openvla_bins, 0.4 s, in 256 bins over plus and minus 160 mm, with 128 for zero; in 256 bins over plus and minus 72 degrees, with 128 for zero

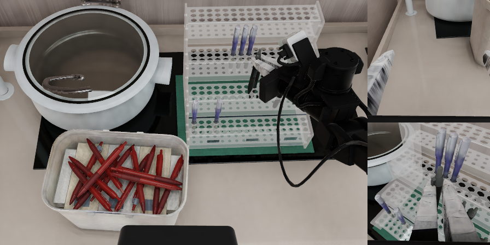R 143 -122 777, -55 -56 62, 82 -48 30, 9. L -347 244 664, -2 -80 60, 100 3 8, 101. Camera 854, 2 -52 -86

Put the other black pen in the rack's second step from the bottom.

128 132 133 129 128 128 0 128 128 128 128 128 128 255
